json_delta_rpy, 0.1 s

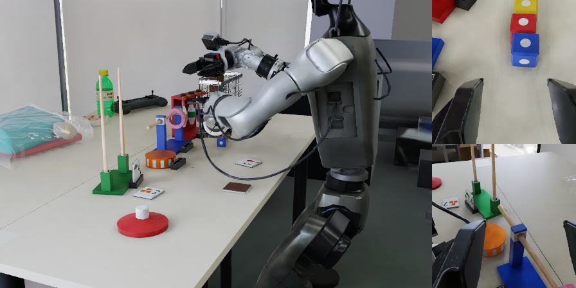R 386 -86 206, 37 92 -15, 93 -37 3, 53. L 310 -67 44, 27 -79 -56, -96 -28 -8, 44. Camera -159 1178 400, 34 -90 -27, -93 -35 0

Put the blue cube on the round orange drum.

{"left": {"position": {"x": -0.4, "y": -1.0, "z": -0.4}, "rotation": {"roll": 0.4, "pitch": 1.0, "yaw": -1.3}, "grip": 0.53}}
